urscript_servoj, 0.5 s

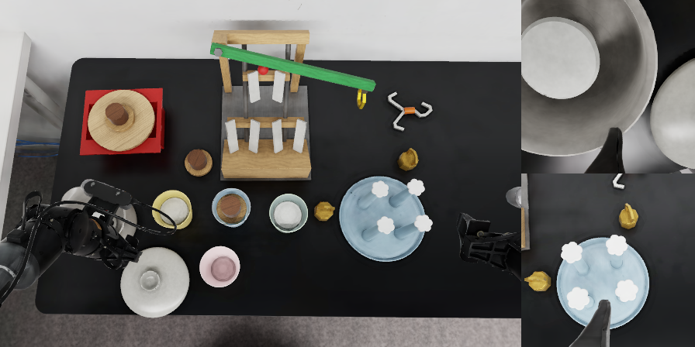R joints -9 51 -45 3 54 -3, 227 -323 329, 55 -7 -83, -13 -99 0, 82. L joints -10 95 -39 -1 37 12, 237 258 121, 0 0 -100, -37 -93 0, 68. Camera 149 -6 859, 28 -1 -96, -2 -100 0
servoj([-0.1649, 0.8836, -0.7774, 0.0486, 0.9412, -0.0506]) # right
rq_move(46) # right
servoj([-0.1687, 1.6563, -0.6770, -0.0176, 0.6496, 0.2135]) # left
rq_move(82) # left

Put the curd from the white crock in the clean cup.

rq_move(45) # right
servoj([0.0034, 1.7592, -0.8318, -0.0192, 0.7135, 0.3137]) # left
rq_move(57) # left
